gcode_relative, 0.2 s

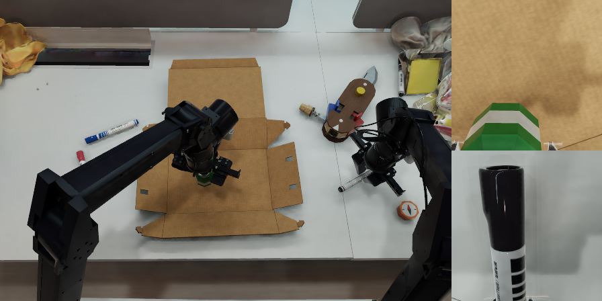R 353 -346 38, 0 1 -100, -87 -49 0, 14. L 336 40 78, 9 -3 -100, -37 -93 0, 40. Camera -2 -2 848, 46 -1 -89, 1 -100 1

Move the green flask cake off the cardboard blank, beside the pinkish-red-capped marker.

T1 G91 G1 X3.1 Y4.5 Z2.8 A-0.3 B-0.1 C-5.6 S0.0
T2 G91 G1 X4.9 Y18.9 Z23.2 A-0.3 B-0.1 C0.9 S25.3
